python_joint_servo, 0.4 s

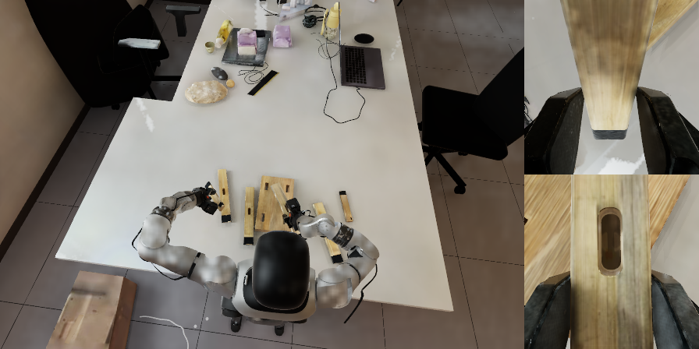R joints -43 -44 46 -25 109 50 -63, 286 -44 80, 56 28 -78, 47 -88 2, 35. L joints -81 93 -107 5 5 -30 -14, 319 238 114, 56 -35 -75, -58 49 -66, 25. Camera -146 40 1057, 52 3 -86, 9 -100 3
right.servo_j([-0.751, -0.771, 0.810, -0.435, 1.911, 0.865, -1.101])
right.gripper.move(0.035)
left.servo_j([-1.409, 1.623, -1.873, 0.083, 0.092, -0.515, -0.238])
left.gripper.move(0.025)

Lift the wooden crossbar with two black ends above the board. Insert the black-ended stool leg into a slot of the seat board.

right.servo_j([-0.898, -0.704, 0.823, -0.211, 1.804, 1.031, -0.832])
right.gripper.move(0.000)
left.servo_j([-1.408, 1.657, -1.857, -0.069, -0.265, -0.332, -0.269])
left.gripper.move(0.000)
